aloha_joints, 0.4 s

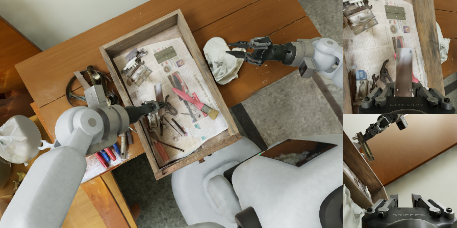R joints -85 42 17 104 -26 47 2, 386 -116 160, 50 86 11, 39 -33 86, 24. L joints 119 15 -56 -118 -132 41 -2, 336 154 129, 5 -63 -77, -20 -77 61, 32. Camera 179 198 906, 15 -8 -99, -47 -88 0
[2.085, 0.259, -0.976, -2.051, -2.308, 0.721, -0.037, 0.31, -1.489, 0.728, 0.289, 1.810, -0.461, 0.814, 0.040, 0.24]

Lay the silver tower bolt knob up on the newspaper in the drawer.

[2.225, 0.374, -0.932, -1.825, -2.167, 0.648, 0.531, 0.14, -1.013, 0.637, -0.209, 1.661, -0.752, 0.818, 0.395, 0.24]
